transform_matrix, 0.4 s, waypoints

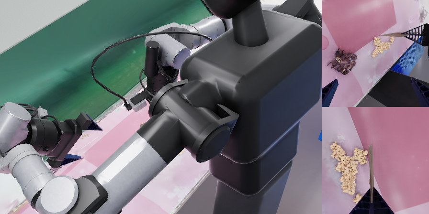R 286 12 109, 4 17 -98, 97 -23 0, 1. L 304 258 202, 0 -73 -68, -17 -67 72, 102. Camera -409 705 1162, 49 -51 -71, -72 -70 0
right matrix: 0.225 0.974 0.037 0.286 0.958 -0.227 0.173 0.012 0.177 -0.004 -0.984 0.109; gripper: 0.001
left matrix: 0.985 -0.175 -0.005 0.304 -0.122 -0.671 -0.731 0.258 0.125 0.720 -0.682 0.202; gripper: 0.102

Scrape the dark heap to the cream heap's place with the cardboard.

right matrix: 0.224 0.974 0.044 0.284 0.958 -0.229 0.174 -0.032 0.180 0.003 -0.984 0.154; gripper: 0.000
left matrix: 0.985 -0.175 -0.005 0.305 -0.123 -0.672 -0.730 0.258 0.125 0.720 -0.683 0.202; gripper: 0.103
